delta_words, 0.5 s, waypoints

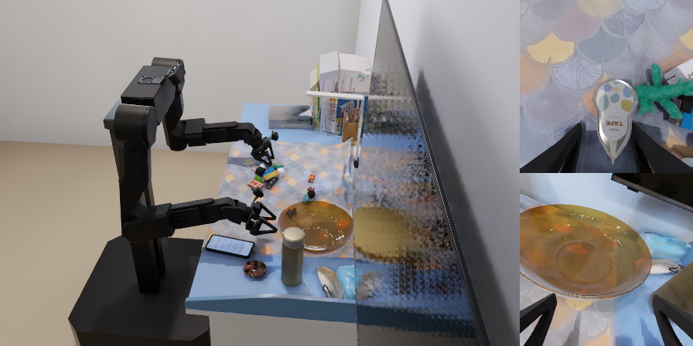R 46 1116 1323, 94 33 -9, 0 -27 -96, 99. L 48 1202 1856, 60 79 -12, -20 0 -98, 49. Camera 1217, 0 56 83, 100 0 0

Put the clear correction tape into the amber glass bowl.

R right 0 L left 1 down 1 near 4 tipaway 0 open 1
